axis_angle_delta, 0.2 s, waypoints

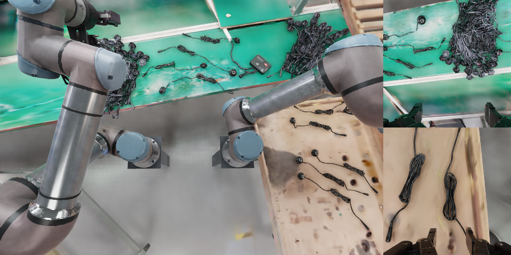R 247 -840 -14, 0 0 -100, 100 0 0, 45. L 373 287 443, 53 -1 -85, -1 100 -2, 88. Camera -108 0 986, 23 -1 -97, -1 -100 0

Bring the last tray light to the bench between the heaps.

right position: 0.0 4.5 -4.5; rotation: 0.54 -0.62 0.56 0.8; gripper: 4.6
